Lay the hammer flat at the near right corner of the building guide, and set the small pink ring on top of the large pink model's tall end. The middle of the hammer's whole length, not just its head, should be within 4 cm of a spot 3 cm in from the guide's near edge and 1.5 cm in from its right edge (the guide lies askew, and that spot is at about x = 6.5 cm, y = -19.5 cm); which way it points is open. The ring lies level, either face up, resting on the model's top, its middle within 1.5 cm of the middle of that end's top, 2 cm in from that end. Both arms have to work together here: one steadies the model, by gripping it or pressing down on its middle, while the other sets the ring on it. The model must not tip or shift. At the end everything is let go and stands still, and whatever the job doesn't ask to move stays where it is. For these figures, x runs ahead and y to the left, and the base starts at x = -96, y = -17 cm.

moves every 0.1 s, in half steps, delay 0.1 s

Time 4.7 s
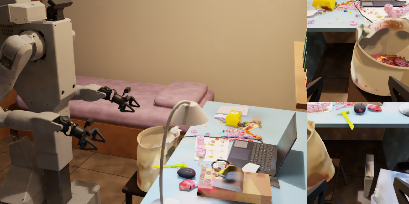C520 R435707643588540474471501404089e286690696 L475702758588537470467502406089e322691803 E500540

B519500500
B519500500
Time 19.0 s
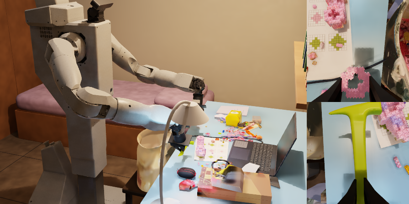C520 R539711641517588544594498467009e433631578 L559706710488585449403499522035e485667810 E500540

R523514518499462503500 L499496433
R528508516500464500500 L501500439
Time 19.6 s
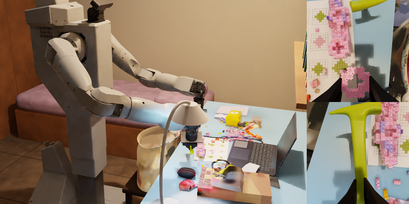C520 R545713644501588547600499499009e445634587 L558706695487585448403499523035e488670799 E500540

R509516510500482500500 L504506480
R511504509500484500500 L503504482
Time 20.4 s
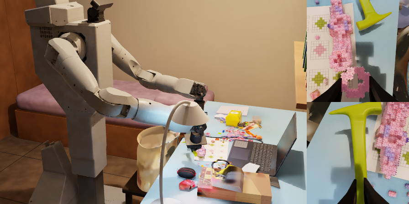C520 R548716646494588547599499514009e451636594 L558708690487585448403499523035e488671795 E500540

R501502504
L504498501
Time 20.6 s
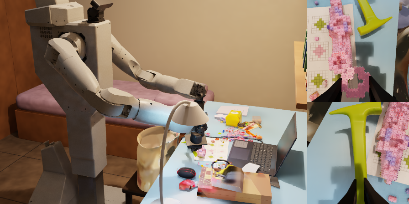C520 R549716647494588547599499515009e452637595 L558708690487585448403499523035e488671795 E500540

L504498501
L504498501
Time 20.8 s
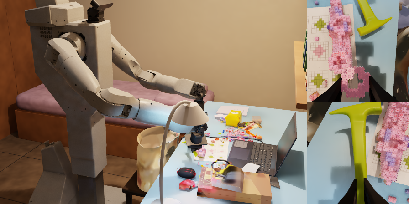C520 R548716647493588547599500515009e452637595 L558708690488585448403500522035e488671795 E500540

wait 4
R500506500500502500500
R500512500
R500516500500504500500
R502518499500506500500
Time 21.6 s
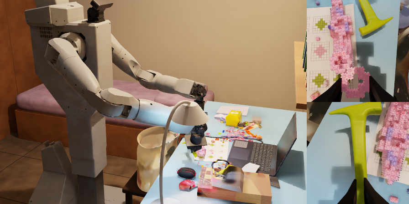C520 R548718646494588547599500514009e451637595 L558708690488585448403500522035e488671795 E500540

R501518502
R501518502500506500500
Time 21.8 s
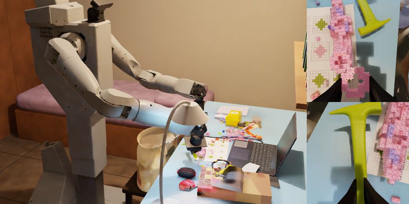C520 R548719646494588547599500513009e451638595 L558708690488585448403500522035e488671795 E500540

R501512504
R501512502
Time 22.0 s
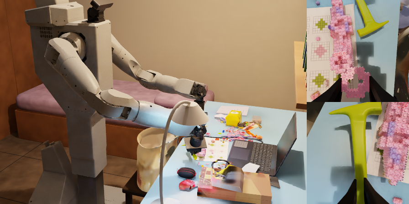C520 R548721646495588547599500511009e451639595 L558708690488585448403500522035e488671795 E500540

R501514502500504500500
R503514503
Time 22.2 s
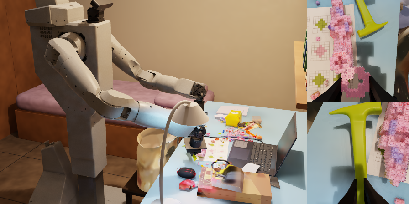C520 R549722646496588547599500510009e451639595 L558708690488585448403500522035e488671795 E500540

R501516504
R501516504500504500500
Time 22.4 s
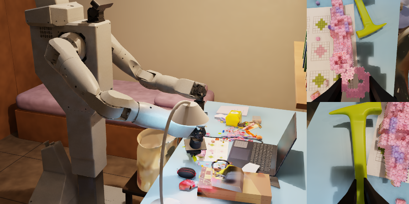C520 R549723646496588547600500509009e451640596 L558708690488585448403500522035e488671795 E500540

R501516504
R501518502500504500500
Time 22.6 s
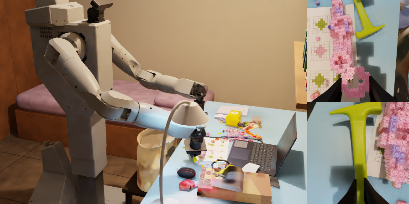C520 R549724646496588547600500508009e451641596 L558708690488585448403500522036e488671795 E500540

R503512501
R501512504
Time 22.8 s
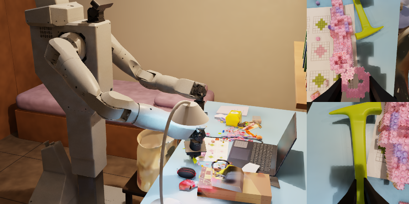C520 R549726646497588547600500507009e451641597 L558708690488585448403500522036e488671795 E500540

R503514503
R503516503
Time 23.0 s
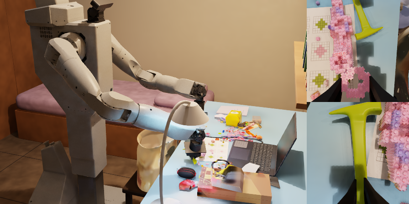C520 R549727646497588547600500507009e451642597 L558708690488585448403500522036e488671795 E500540

R503518503
R504518505
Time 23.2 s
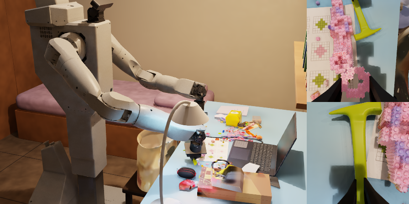C520 R549728646497588547600500506009e452642598 L558708690488585448403500522036e488671795 E500540

R505512503
R503506503
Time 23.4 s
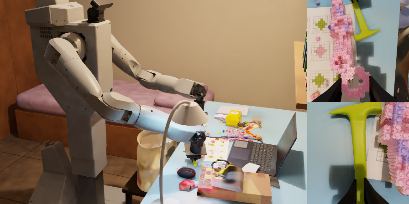C520 R549729646496588547600501507009e452643599 L558708690488585448403500522036e488671795 E500540

R500500500
hold
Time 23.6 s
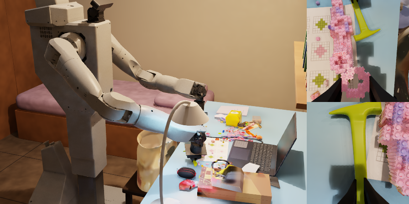C520 R549729646496588547600501507009e452643599 L558708690488585448403500522036e488671795 E500540

hold
hold
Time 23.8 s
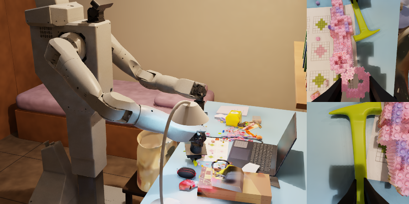C520 R550729646497588547600500507009e452643599 L558708690488585448403500522036e488671795 E500540

hold
R501500502501500502514
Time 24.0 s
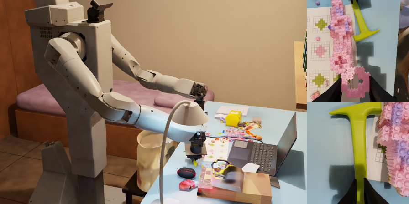C520 R550729646497588547600500507009e452643599 L558708690488585448403500522036e488671795 E500540

R501498502
R498498501500500500510
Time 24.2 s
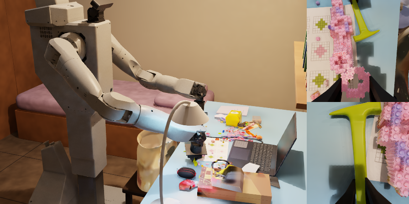C520 R550729646497588547600500507021e452643599 L558708690488585448403500522036e488671795 E500540

hold
hold
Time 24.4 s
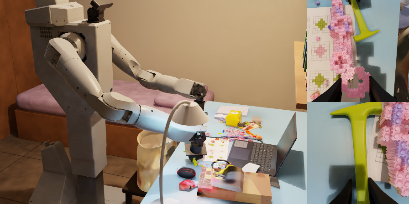C520 R549729646497588547600500507022e452643599 L558708690488585448403500522036e488671795 E500540

hold
hold
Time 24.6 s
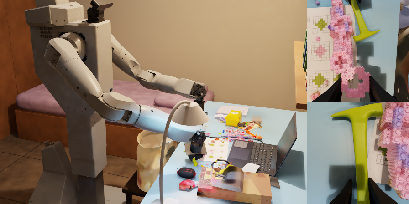C520 R549729647497588547600500507022e452643599 L558708690488585448403500522036e488671795 E500540

R502476499
R502456499
R504436507510506499500
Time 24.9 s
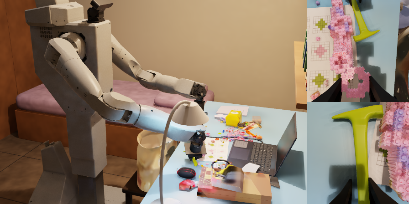C520 R548727648495588547600501508022e452642598 L558708690488585448403500522036e488671795 E500540

R514424506522514497500
R521442519528518497495
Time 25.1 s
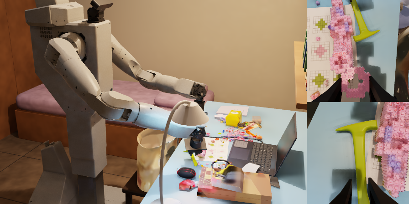C520 R551718650499584554600499504022e450640596 L558708690488585448403500522036e488671795 E500540

R526464534529518499495
R529486550529518499490
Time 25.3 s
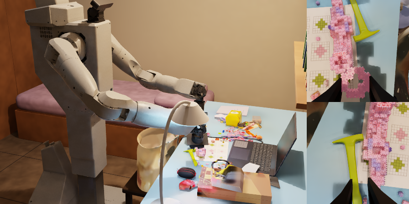C520 R554712650505578562600497496017e449641595 L558708690488585448403500522036e488671795 E500540

R525502557525516500492e500546532
R517506547517510501500e501540529
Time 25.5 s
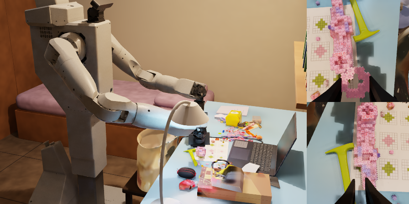C520 R557711655510572568599497489008e449644597 L558708690488585448403500522036e488671795 E500540

R511512541515508501500
R512512532515508500500
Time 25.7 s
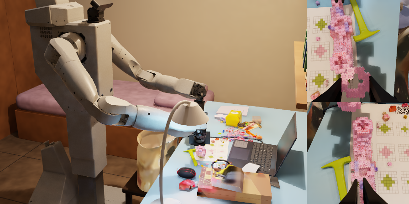C520 R558713660510569572599499487007e449648600 L558708690488585448403500522036e488671795 E500540

R517502526514508498500
R513502521511506501500
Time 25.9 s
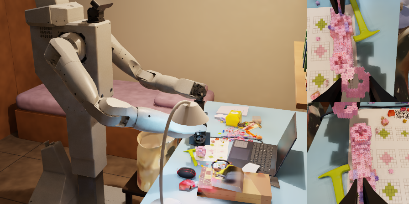C520 R560713663513565575599499484007e450650602 L558708690488585448403500522036e488671795 E500540

R512502517508506499500
R508504512506506500500
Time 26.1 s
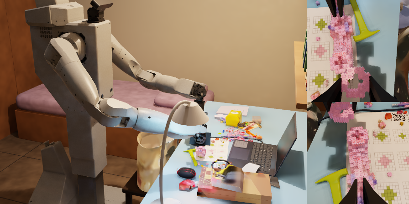C520 R561713663515563576598499481007e450650603 L558708690488585448403500522036e488671795 E500540

R504508513506502500500
R502512514506502500500
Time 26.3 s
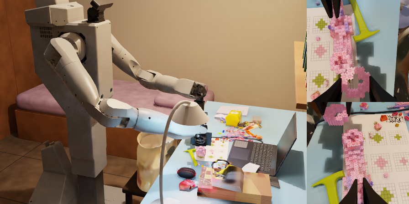C520 R562713664516562577598499480007e450651604 L558708690488585448403500522036e488671795 E500540

R504512513506504500500
R503508510
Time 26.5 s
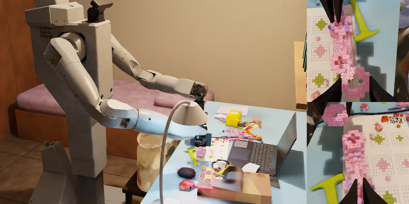C520 R562715666517560578598500479007e450652605 L558708690488585448403500522036e488671795 E500540

R502504506
hold
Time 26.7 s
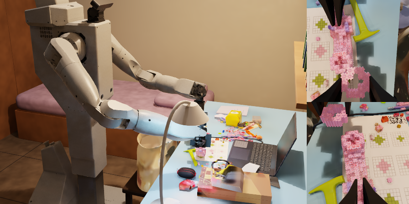C520 R562716666517560578598500479007e450653605 L558708690488585448403500522036e488671795 E500540

hold
hold
hold
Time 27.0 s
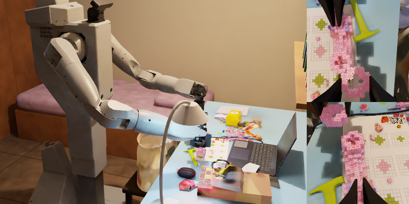C520 R562715666517560578598500479007e450653605 L558708690488585448403500522036e488671795 E500540

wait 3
R501504502
R501512504
R497518503
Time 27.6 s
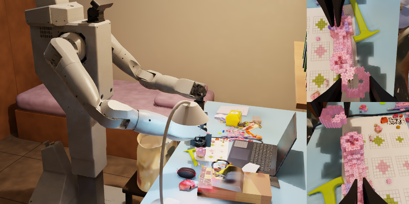C520 R563716666517560578598500479007e450653606 L558708690488585448403500522036e488671795 E500540

R492524502
R492526501
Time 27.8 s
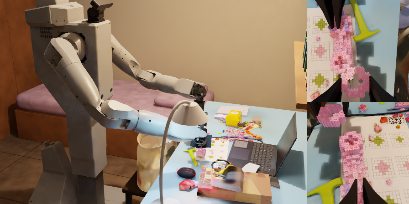C520 R562717667518559579598500479007e450654606 L558708690488585448403500522036e488671795 E500540

R493522498
R494514500
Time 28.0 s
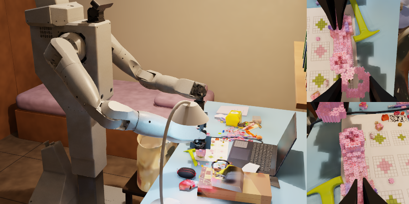C520 R562719667518559579598500478007e450654607 L558708690488585448403500522036e488671795 E500540

R496506501
R496510501
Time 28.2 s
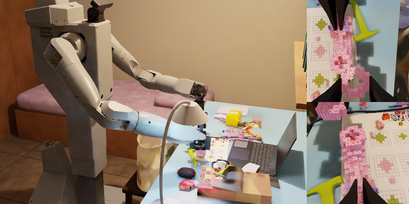C520 R562719667518559579598500478007e450654607 L558708690488585448403500522036e488671795 E500540

R496510501
R496510499
R494510500
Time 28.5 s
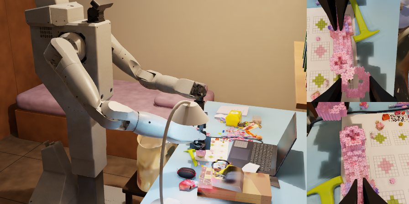C520 R562719667518559579598499478007e450655607 L558708690488585448403500522036e488671795 E500540

R494510500
R494510500
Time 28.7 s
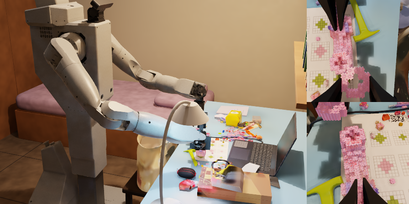C520 R562719667518558579598499479007e450655607 L558708690488585448403500522036e488671795 E500540

R494510500
R494510500
R496508499
R496508499
R496506499
R496506499
R496504499
R498504501 L503504495
R498504501 L505504490
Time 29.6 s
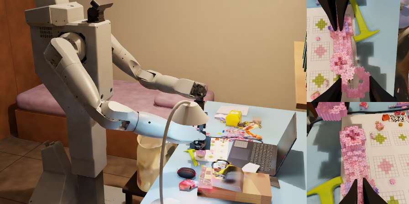C520 R562719667518558579598499478007e450655607 L558708690488585448402500522036e488671794 E500540

R498504501 L508504487
R497504499 L507502483
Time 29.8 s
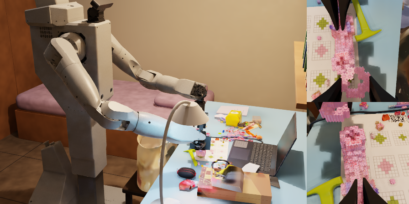C520 R562719667518558579598499478007e450655607 L559708689488585449402499522036e489671793 E500540

L508504485
R499502498 L508504485
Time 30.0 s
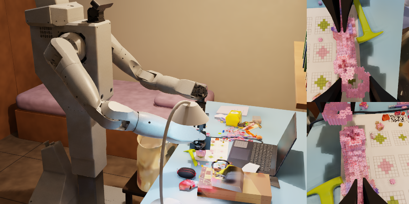C520 R562719667518558579598499478007e450655607 L560709688488585449402499521036e489671792 E500540

L506504486
R500500500 L505504484
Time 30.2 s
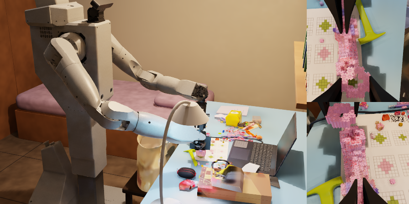C520 R562719667518558579598499478007e450655607 L561709687488585449402499521035e490670790 E500540

L506506486
L506508486
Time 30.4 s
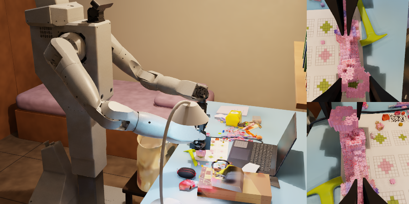C520 R562719667518558579598499478007e450655607 L562710686488585449402499521035e490670789 E500540

R500498500 L506510487
L505510488
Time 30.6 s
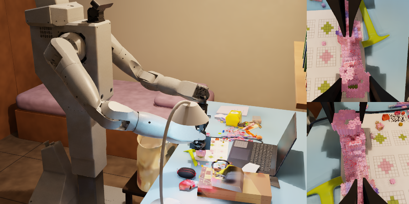C520 R562719667518559579598499478007e450655607 L562711685488585449402499521035e491671787 E500540

L503510489
L501514491
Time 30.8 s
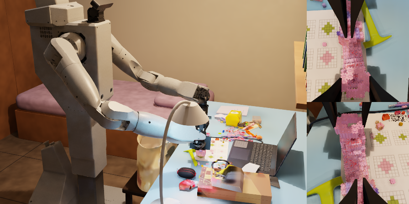C520 R562719667518559579598499478007e450655607 L563712684488585449402499521035e491671787 E500540

L500510494
R500498500 L499508496
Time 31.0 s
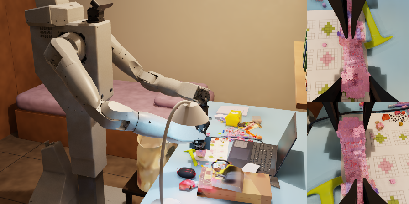C520 R562719667518559579598499478007e450655607 L563713684488585449402499521035e491671786 E500540

L499508496
L499510498
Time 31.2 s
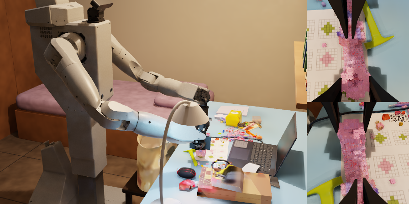C520 R562719667518559579598499478007e450654607 L563713683488585448402499521035e491671786 E500540

R500498500 L497512499
L497510499
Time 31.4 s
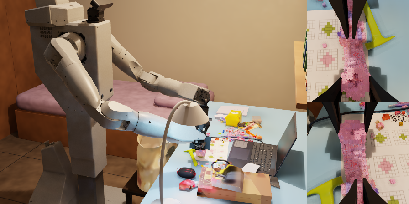C520 R562719667518559579598499478007e450654607 L563713683488585448402500522035e491671786 E500540

L499508498
L499506498
